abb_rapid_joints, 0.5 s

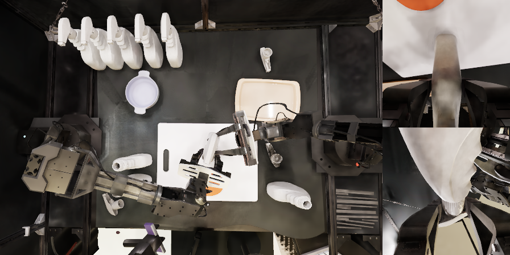R joints -13 5 55 154 72 14, -4 -32 219, -23 96 15, -97 -24 2, 30. L joints -19 31 -11 -146 -76 -104, -32 -22 97, 52 -14 -85, 25 97 -1, 38. Camera 2 -16 856, 7 7 -100, 1 -100 -7
T_ROB_R: MoveAbsJ [-12.9,4.9,55.3,154.4,71.8,13.8], vmax, fine, tool0;
T_ROB_R: g_MoveTo 29.7;
T_ROB_L: MoveAbsJ [-18.7,31.1,-11.1,-146.0,-76.4,-104.1], vmax, fine, tool0;
T_ROB_L: g_MoveTo 37.9;

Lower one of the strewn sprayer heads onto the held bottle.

T_ROB_R: MoveAbsJ [-12.8,5.8,55.6,155.0,72.7,13.0], vmax, fine, tool0;
T_ROB_R: g_MoveTo 0.0;
T_ROB_L: g_MoveTo 0.0;
